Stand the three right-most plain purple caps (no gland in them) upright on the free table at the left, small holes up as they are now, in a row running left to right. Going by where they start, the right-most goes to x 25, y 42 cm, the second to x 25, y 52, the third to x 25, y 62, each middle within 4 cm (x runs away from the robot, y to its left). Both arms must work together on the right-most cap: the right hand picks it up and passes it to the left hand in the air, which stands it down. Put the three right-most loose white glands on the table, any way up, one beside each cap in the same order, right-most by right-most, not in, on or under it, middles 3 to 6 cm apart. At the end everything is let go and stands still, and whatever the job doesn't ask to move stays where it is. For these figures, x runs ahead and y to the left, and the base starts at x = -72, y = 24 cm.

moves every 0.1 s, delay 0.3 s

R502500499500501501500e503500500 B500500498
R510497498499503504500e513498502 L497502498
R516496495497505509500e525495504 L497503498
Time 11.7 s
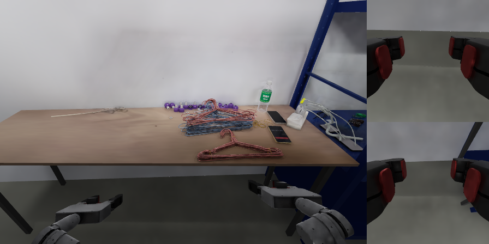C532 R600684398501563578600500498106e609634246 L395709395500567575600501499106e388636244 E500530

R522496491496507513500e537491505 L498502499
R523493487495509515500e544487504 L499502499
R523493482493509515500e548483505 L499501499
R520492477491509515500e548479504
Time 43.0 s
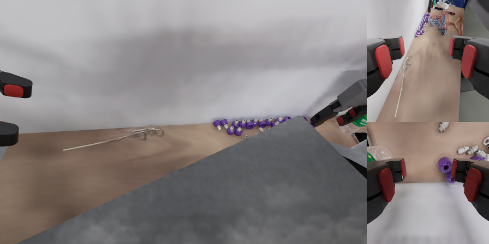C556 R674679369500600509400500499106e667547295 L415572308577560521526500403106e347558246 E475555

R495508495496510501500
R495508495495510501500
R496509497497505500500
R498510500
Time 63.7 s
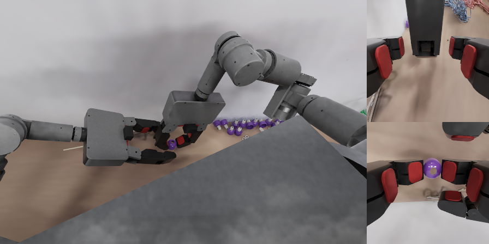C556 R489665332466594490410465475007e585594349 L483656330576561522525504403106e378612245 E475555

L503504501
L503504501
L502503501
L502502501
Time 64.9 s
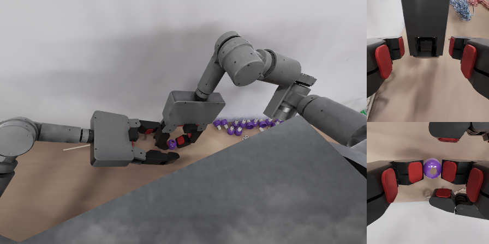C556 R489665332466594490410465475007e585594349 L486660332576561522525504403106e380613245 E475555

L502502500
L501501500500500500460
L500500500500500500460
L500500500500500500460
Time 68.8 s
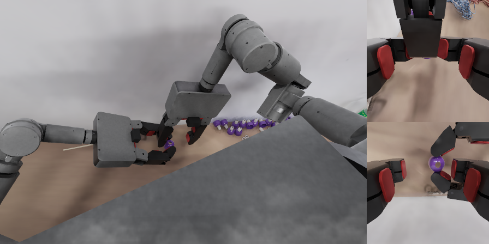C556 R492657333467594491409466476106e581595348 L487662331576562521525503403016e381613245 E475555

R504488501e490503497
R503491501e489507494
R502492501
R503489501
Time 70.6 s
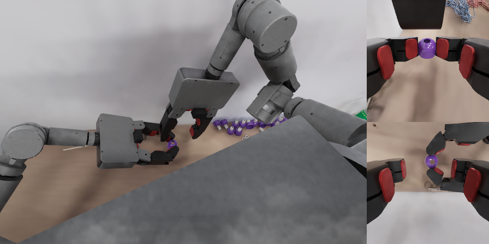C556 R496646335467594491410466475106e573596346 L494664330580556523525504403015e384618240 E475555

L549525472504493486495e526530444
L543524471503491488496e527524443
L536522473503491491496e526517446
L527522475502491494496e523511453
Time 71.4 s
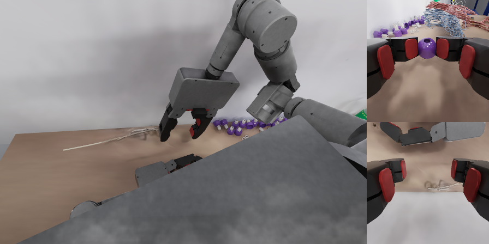C556 R496646335467594491409466475106e573596346 L528682309587526542542505409014e402636204 E475555

hold
hold
hold
L500505500
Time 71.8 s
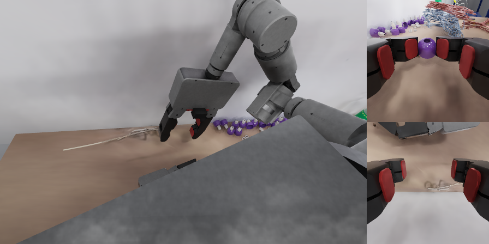C556 R496646335467594491409466475106e573596346 L528683308587526543543504410014e404636200 E475555

L500511500
L500511500
L500510500
L501506500
L500503501
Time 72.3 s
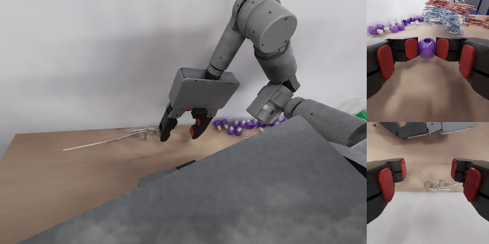C556 R496646335467594491409466475106e573596346 L528688307586527543543505410014e404636200 E475555

L500502500500500500540
L500500500500500500540
L500500500500500499540
L500500500500500499540
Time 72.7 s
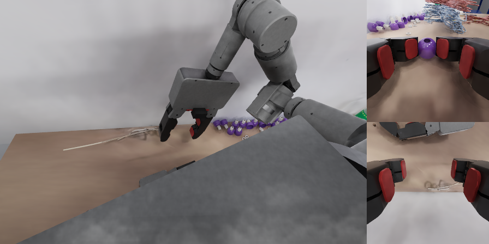C556 R496646335467594491409466475106e573596346 L528689308586526543543505410015e405636201 E475555

L500500501500500500540
L500499501500500500526
L500500500500500500511
hold
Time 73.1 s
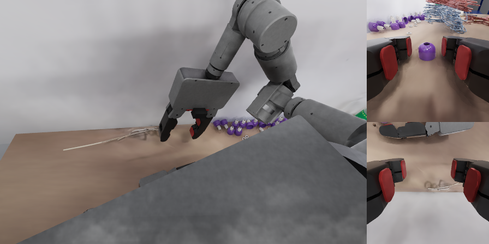C556 R496646335467594491409466475106e573596346 L527690308586526543544505410096e405636201 E475555

hold
hold
hold
L498496499
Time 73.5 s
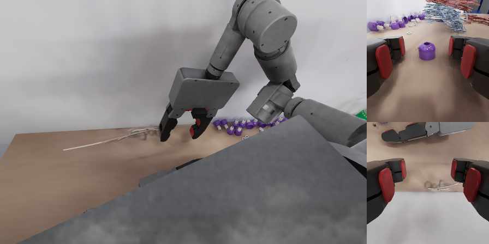C556 R496646335467594491409466475106e573596346 L528690308586526543544505410106e405636201 E475555

L497493498
L496490498
L495490497
L494490496
L494488497
L494489497
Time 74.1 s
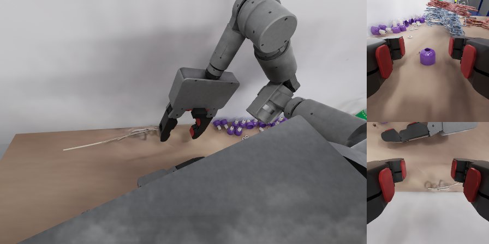C556 R496646335467594491409466475106e573596346 L527685308586525543544505410106e403636200 E475555

L495489497e501500491
L497494498e503500493
L500499498
hold
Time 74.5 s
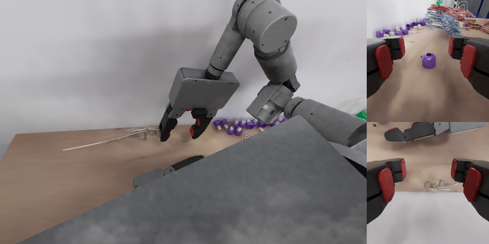C556 R496646335467594491409466475106e573596346 L524680307586525544544505410106e401636198 E475555

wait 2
L497500500499501500500e496499504
L487498501497504501500e485498516
L474494502495509501500e471494531
L461487504494512502500e460488544
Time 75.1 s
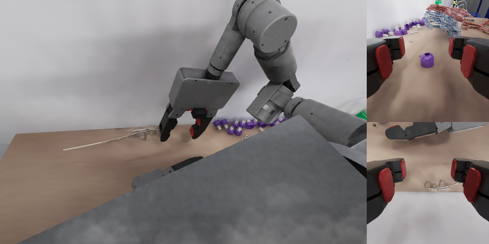C556 R496646335467594491409466475106e573596346 L524680306587526542543504410106e399635199 E475555

L451475505493513502500e454480549
L445465502493513503500e452473549
L444455501494512504500e454467545
L449452498495510504500e460465538
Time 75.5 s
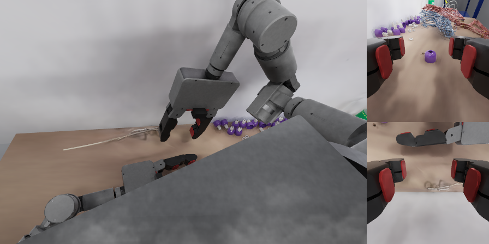C556 R496646335467594491409466475106e573596346 L509674307592531526528497404106e387631212 E475555

L459458496497508503500e469470528
L475473496498505501500e482480517
L490488498e493491507
L498498499
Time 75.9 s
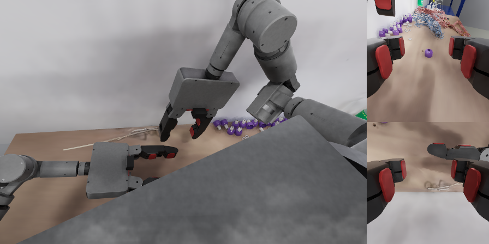C556 R496646335467594491409466475106e573596346 L488656307592537511515491401106e372620227 E475555

hold
hold
hold
hold
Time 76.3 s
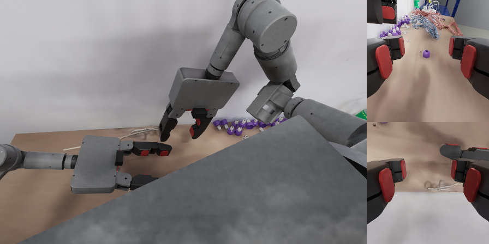C556 R496646335467594491409466475106e574596346 L486653306593537509513490401106e365614230 E475555

L482497503500500503500e491492502
L437487511501499508500e470474503
L388467517502496513500e448451500
L360442516504494516500e438433493
L361424505505493517500e443426486
L388421494506494514500e457434481
L431445490505496509500e475457484
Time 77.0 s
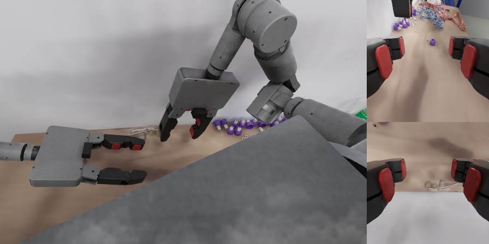C556 R496646335467594491409466475106e573596346 L446641311585551513519495402106e352600228 E475555

L473477493502499504500e491483492
L495496497
hold
hold
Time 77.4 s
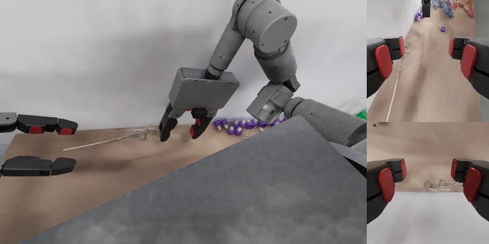C556 R495646334467594491410466475106e573596346 L414619309575562523525504403106e338581223 E475555

hold
R504501502499500501500e507504499
R515505508497501504500e525513497
R531509518496502507500e547523493
R548512528497504508500e565528486
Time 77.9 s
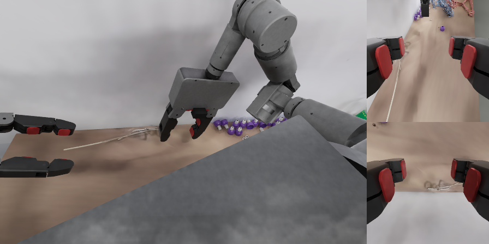C556 R496646335466594490410465475106e578598345 L414619309576562522525504403106e338580223 E475555

R564513535499506508500e577526478
R577512539503507507500e582520470
R583509537507507504500e579511465
R581505532509505500500e569501466
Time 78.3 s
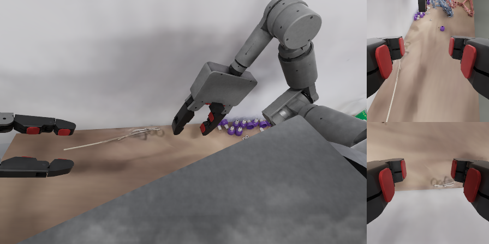C556 R514650345455589488413454482106e598605340 L414619309576562522525504403106e338580223 E475555

R568500525509503499500e553495472
R543498515506502499500e532496481
R518500505503501499500e513498492
R503500500
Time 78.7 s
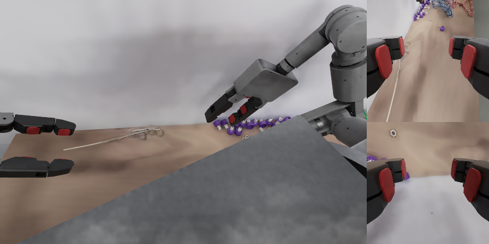C556 R543653358453588500413453483106e623609330 L414619309576562522525504403106e338580223 E475555

hold
hold
hold
R517506504499502498500e508498495
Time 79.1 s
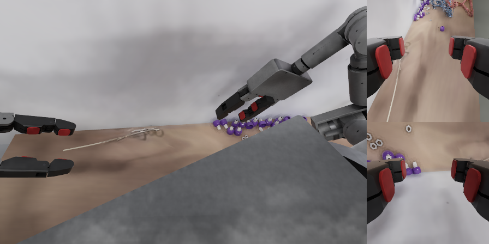C556 R551652360453588504413455482106e632608325 L414619309576562522525504403106e338580223 E475555

R563518512498507493500e530492479
R620526517498512486500e553480462
R660522513498514481500e564464453
R602509504499508487500e539474471
R598497498499506487500e532468475
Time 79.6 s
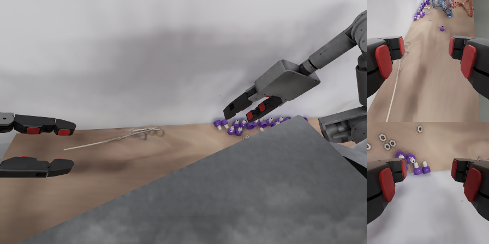C556 R574658364462592506408462489106e641604318 L414619308576562522525504403106e338580224 E475555

R613488496499505485500e535459473
R595485497500504486500e527464479
R538492497500501494500e510484491
R507499498
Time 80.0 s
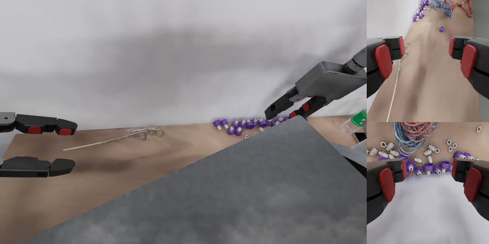C556 R625659366485598508401484501106e657593306 L415618308576561522524504403106e338580224 E475555

hold
hold
hold
hold
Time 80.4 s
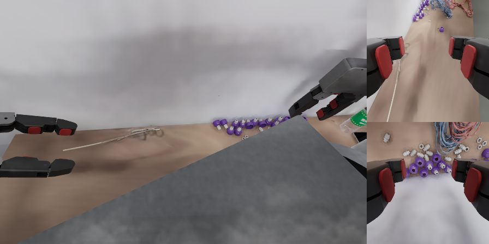C556 R635657365490599509401489502106e662586302 L415618308576561521524504403106e338580224 E475555

R502502502500499500500e501498499
R506511508499497501500e503493497
R515521515499496501500e506488495
R527530520500495499500e508483493
R542536522501494497500e508480493
R555537520502494495500e507479494
R562532517502495493500e506481495
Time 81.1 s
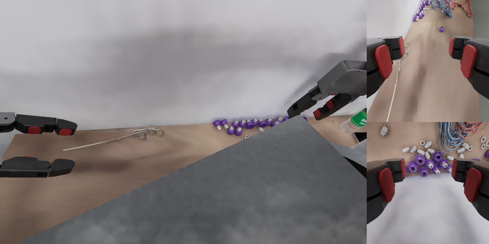C556 R639665370488599507401488496106e664582301 L415618308576561521524504403106e338580224 E475555

R558524512502496493500e504484498
R539513507502498495500e503490498
R516505502e501496499
R503501500
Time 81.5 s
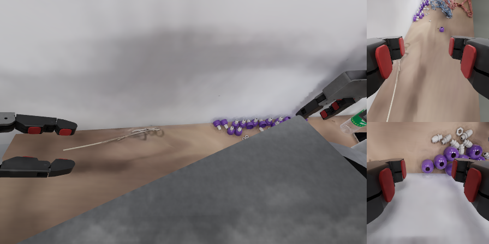C556 R663678377496599509401497488106e666575299 L415618308576561521524504403106e338580224 E475555

hold
hold
hold
R500503504
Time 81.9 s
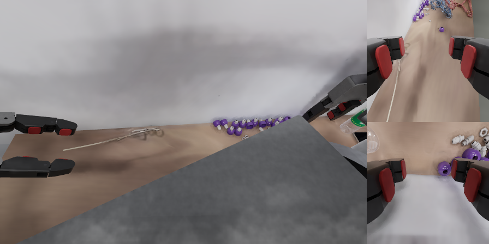C556 R668680377498600509401499488106e667573298 L415618308576561521524504403106e338580224 E475555

R500506508
R500507510
R500506510
R500507506
R500508502
R500507500
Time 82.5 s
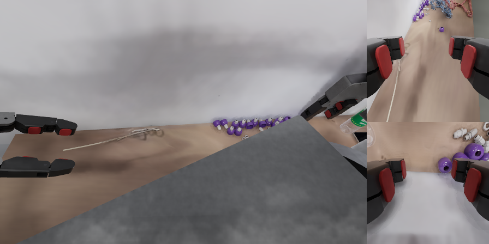C556 R667682380498599510401499488106e666574301 L415618308576561521524504403106e338580224 E475555

R500506500
R500503500
R500502501
R505501500500502500500
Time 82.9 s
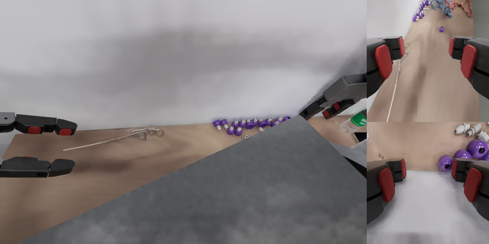C556 R667685382498599510401499489106e665575302 L415618308576561521524504403106e338580224 E475555

R511500499500505500500
R513500498500506499500
R512500498500506499500
R508500499500504500500
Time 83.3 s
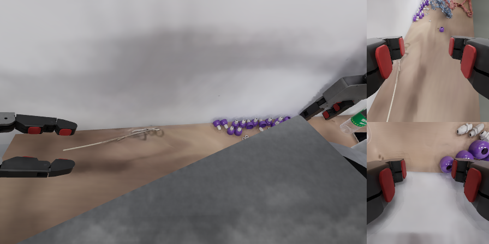C556 R669686381498599510400499491106e665575302 L415618308576561521524504403106e338580224 E475555

R507500499500503500500
R508500499500504500500
R508500498500504500500
R506500499
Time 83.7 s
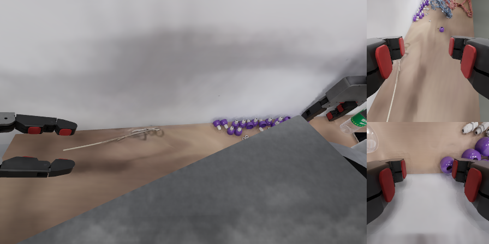C556 R672686381499599510400499497106e665575301 L415618308576561521524504403106e338580224 E475555

R500501500
R495501501
R495501501
R496501501
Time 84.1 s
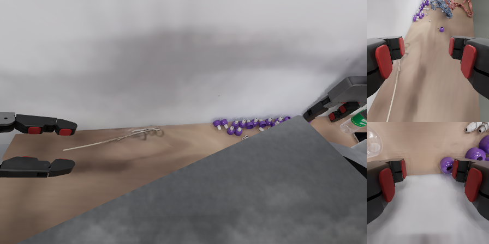C556 R674686380499599510400499501106e665575301 L415618308576561521524504403106e338580224 E475555

R497502501
R497503501
R498503501
R498503501
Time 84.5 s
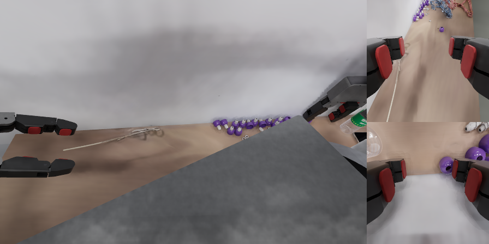C556 R674686381500599510400500502106e665575301 L415618308576561521524504403106e338580224 E475555

R498504501
R498503501
R498503502
R499503502
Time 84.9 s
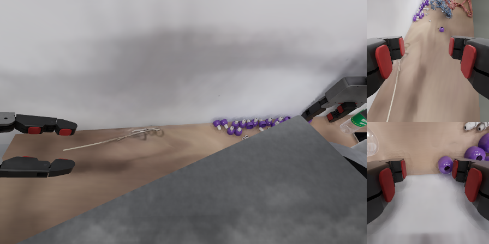C556 R673688381500599510400499501106e665576302 L415618308576561521524504403106e338580224 E475555

R499503502
R500502501
R500503501
R500503501
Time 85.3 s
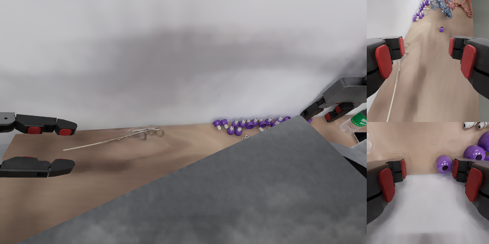C556 R671689382500599510400500500106e664577302 L415618308576561521524504403106e338580224 E475555

hold
hold
hold
hold
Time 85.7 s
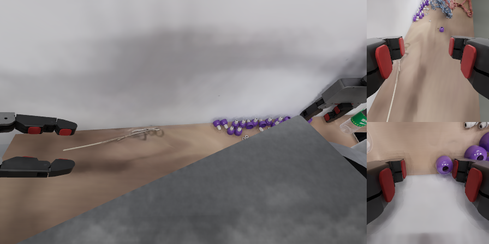C556 R671690382500599510400500500106e664578303 L415618308576561521524504403106e338580224 E475555

R502500500
R504500499
R504500499
R504500499
R503500500
R500501500
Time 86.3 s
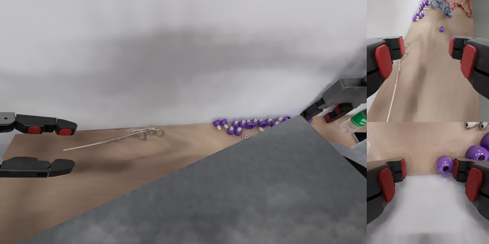C556 R672690382500599510400499501106e664578303 L415618308576561521524504403106e338580224 E475555

R498502499
R497502499
R498503499
R499503499
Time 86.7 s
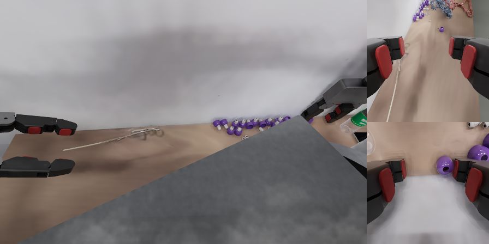C556 R673690382500599510400499502106e664578303 L415618308576561521524504403106e338580224 E475555

R500503499
R500502500
R499502501
R499502501
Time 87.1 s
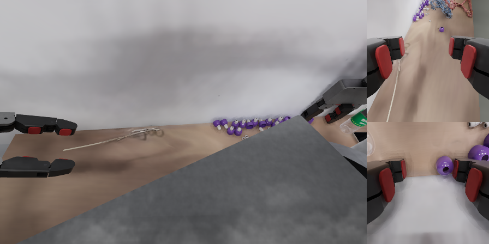C556 R673691382500599510400500502106e664578302 L415618308576561521524504403106e338580224 E475555

R500503500
R500503500
R499502500
R500502500
